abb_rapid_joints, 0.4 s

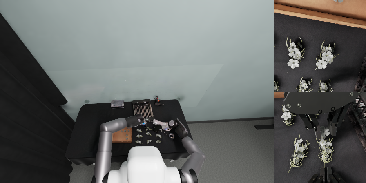R joints 39 39 -52 -65 19 4 58, 469 -139 16, 13 73 -67, 98 -19 -1, 4. L joints -91 0 124 -61 105 -40 31, 478 -79 58, 4 -26 -96, 99 16 0, 18. Camera -63 29 1277, 65 -1 -76, -3 -100 -1
T_ROB_R: MoveAbsJ [38.5,39.1,-52.4,-65.3,18.9,3.6,58.0], vmax, fine, tool0;
T_ROB_R: g_MoveTo 3.5;
T_ROB_L: MoveAbsJ [-91.2,0.1,123.8,-60.7,105.5,-39.6,31.2], vmax, fine, tool0;
T_ROB_L: g_MoveTo 18.4;

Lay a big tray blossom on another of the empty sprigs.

T_ROB_R: g_MoveTo 0.0;
T_ROB_L: MoveAbsJ [-85.8,-5.1,120.8,-53.3,109.7,-41.3,32.4], vmax, fine, tool0;
T_ROB_L: g_MoveTo 11.5;
